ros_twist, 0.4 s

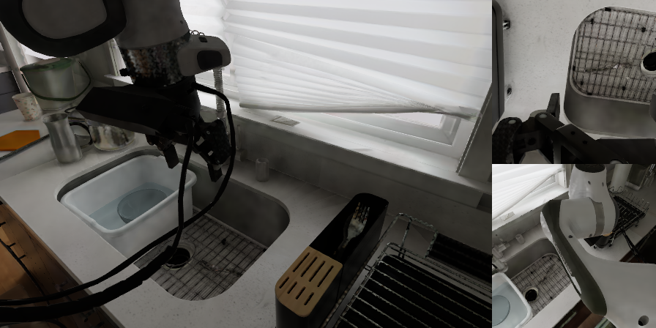R 403 -212 289, 16 -1 -99, -16 99 -4, 83. Camera 141 -556 563, 64 56 -52, 65 -76 -2

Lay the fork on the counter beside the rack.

twist: {linear: {x: 0.172, y: -0.268, z: -0.006}, angular: {x: 0.04, y: -0.75, z: -0.64}}
gripper: {position: 0.083}
